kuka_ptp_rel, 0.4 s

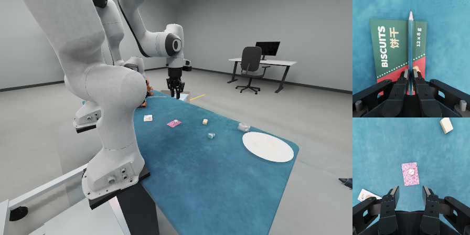R joints 27 -15 -3 -153 -1 138 -21, 370 -84 192, 0 0 -100, 2 -100 0, 40. L joints 15 4 -5 -167 1 171 -93, 327 308 41, 0 -1 -100, 85 -53 0, 6. Camera -63 -669 450, 53 70 -49, 80 -60 0

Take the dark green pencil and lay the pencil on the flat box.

R: GRIP(39.7)
L: PTP_REL {A1 0.02, A2 -0.02, A3 0.02, A4 -0.04, A5 0.29, A6 0.08, A7 -0.23}
L: GRIP(2.8)
